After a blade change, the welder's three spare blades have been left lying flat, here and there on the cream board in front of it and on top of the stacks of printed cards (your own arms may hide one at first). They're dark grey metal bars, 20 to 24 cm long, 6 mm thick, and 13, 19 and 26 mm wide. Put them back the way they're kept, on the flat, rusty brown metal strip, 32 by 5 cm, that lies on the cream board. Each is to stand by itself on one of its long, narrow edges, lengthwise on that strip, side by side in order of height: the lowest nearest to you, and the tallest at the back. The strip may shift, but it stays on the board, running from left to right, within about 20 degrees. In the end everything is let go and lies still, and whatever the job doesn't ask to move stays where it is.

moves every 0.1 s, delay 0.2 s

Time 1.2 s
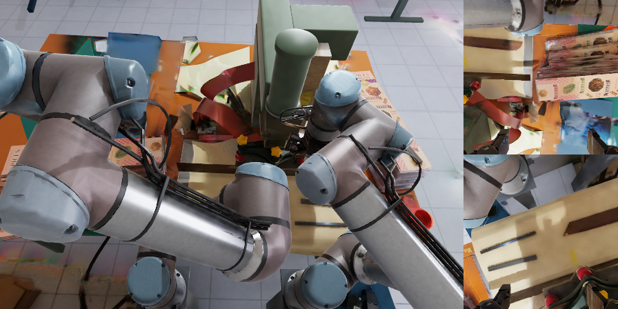C557 R556674356507599507408504539088 L431624352500588547400499501087

R517513512500508497500
R538528523500518494500
R564546531499528491500
R590561533499538489500
R612573527498544487500
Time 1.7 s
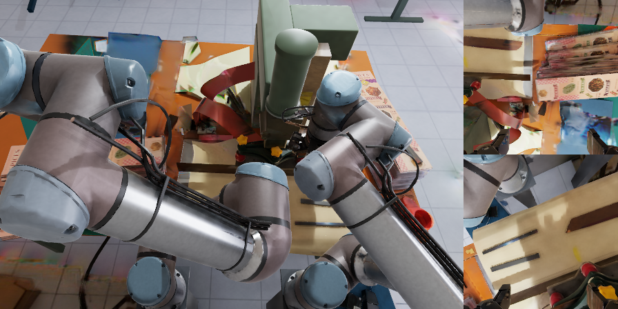C557 R560676358509599507411505545088 L431624352500588547400499501087

R593559518498535490500
R601562505497536490500
R600560493497535490500
R597558485497533491500
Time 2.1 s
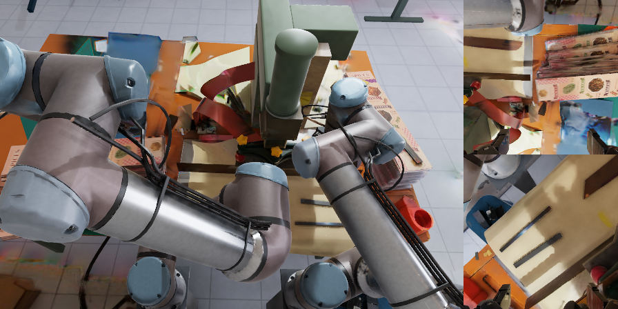C557 R582691366520598501431513571088 L431624352500588547400499501087

R581548483497527492500
R556533486498519495500
R534520490498511497500
R517511495499506498500
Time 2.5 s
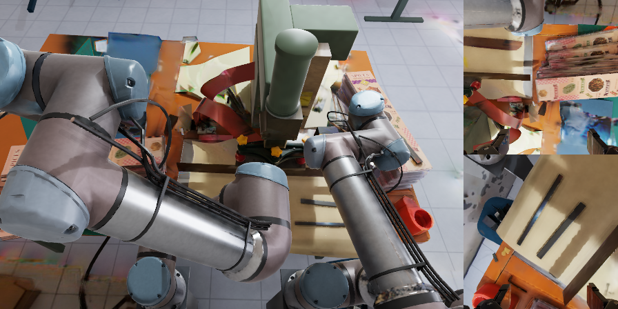C557 R602704366526596493451519585088 L431624352500588547400499501087

R508505498
R504503499
R502501500
hold
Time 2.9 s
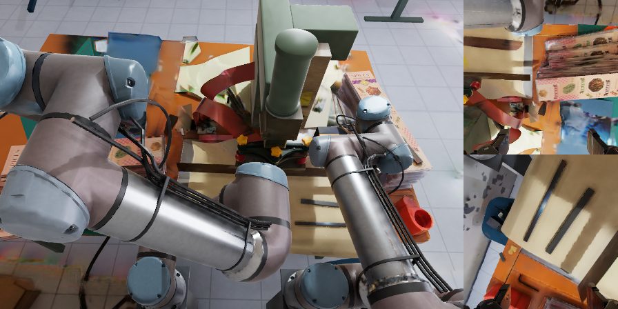C557 R610708363527596490460521589088 L431624352500588547400499501087

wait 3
R500505501501501501500
R500520503502505503500
R502541504504512506500
R504563504507519510500
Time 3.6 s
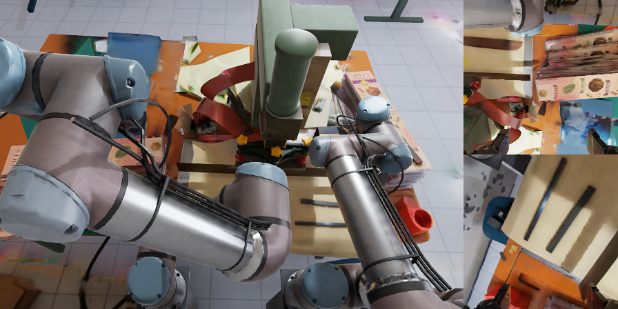C557 R611709363528596490461521589088 L431624352500588547400499501087

R506581502509525513500
R507592498511529515500
R508595492511530516500
R507590487511530515500
